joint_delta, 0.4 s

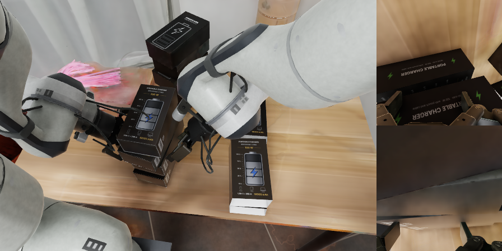R joints 47 21 4 -128 82 150 -98, 320 203 102, -15 63 -76, 94 -15 -31, 88. L joints -5 0 28 -159 -58 131 -2, 340 314 94, 14 -63 -76, 94 -14 29, 88. Camera -47 51 780, 55 15 -82, 16 -98 -8

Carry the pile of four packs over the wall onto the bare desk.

R499548509562532498473500 L487511486489448483519500
